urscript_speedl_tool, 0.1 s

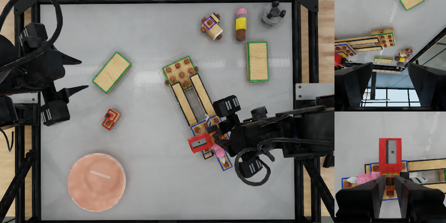R 126 562 -65, -48 86 -18, -35 0 94, 13. L -193 463 83, 60 78 18, -27 -1 96, 51. Camera 716, -1 100 1, 100 1 0

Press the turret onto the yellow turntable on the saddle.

speedl(in_tool([0.003, 0.009, -0.001, 0.00, 0.03, 0.01]), a=5) # right
rq_move(255) # right
speedl(in_tool([0.000, 0.000, 0.000, 0.00, 0.00, 0.00]), a=5) # left
rq_move(90) # left
